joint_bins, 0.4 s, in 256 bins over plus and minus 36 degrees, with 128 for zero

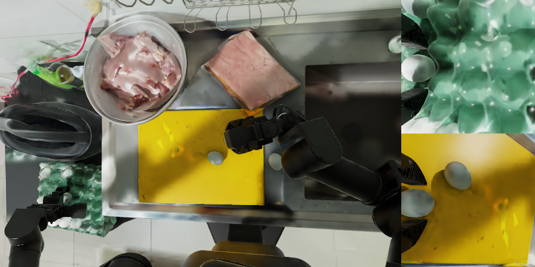R joints -25 -30 55 -124 19 49 73, 278 46 223, -16 55 -82, 96 28 0, 51. L joints 66 54 35 -79 -49 -16 -37, 22 731 102, -3 32 -95, -100 4 4, 61. Camera 299 7 1081, -1 16 -99, 1 -99 -16

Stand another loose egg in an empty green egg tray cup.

128 128 128 128 128 128 128 76 128 128 128 128 128 128 128 150
